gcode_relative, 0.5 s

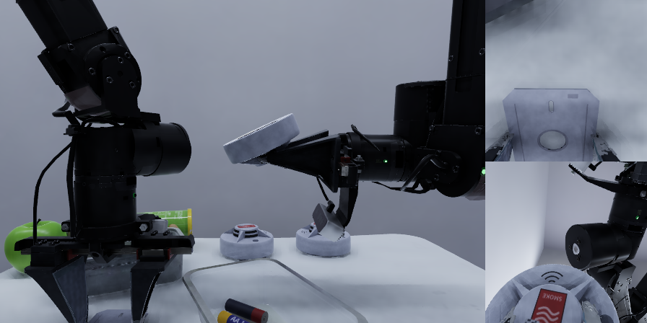R 344 -58 175, 9 100 3, -99 10 -13, 42. L 254 117 12, -2 1 -100, 1 -100 -1, 51. Camera -46 -30 183, 100 3 -4, 3 -100 -2

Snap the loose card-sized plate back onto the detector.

T1 G91 G1 X0.0 Y0.0 Z0.0 A0.0 B0.0 C0.0 S0.0
T2 G91 G1 X0.7 Y-0.4 Z58.9 A-0.5 B-0.1 C0.0 S10.8
